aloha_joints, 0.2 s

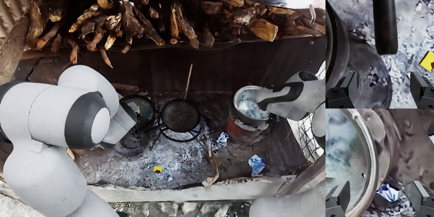R joints -11 4 -2 -140 9 156 23, 528 -421 317, 23 1 -97, -97 -3 -23, 60. L joints -28 3 18 -154 -60 160 57, 426 230 240, 17 -31 -93, -83 -56 4, 54. Camera -123 55 1099, 64 5 -76, 8 -100 0
[-0.492, 0.047, 0.317, -2.685, -1.047, 2.797, 0.989, 0.63, -0.188, 0.062, -0.034, -2.439, 0.150, 2.725, 0.401, 0.71]

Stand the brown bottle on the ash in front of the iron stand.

[-0.437, -0.049, 0.371, -2.757, -0.837, 2.744, 0.902, 0.63, -0.188, -0.016, -0.042, -2.465, 0.101, 2.649, 0.451, 0.71]
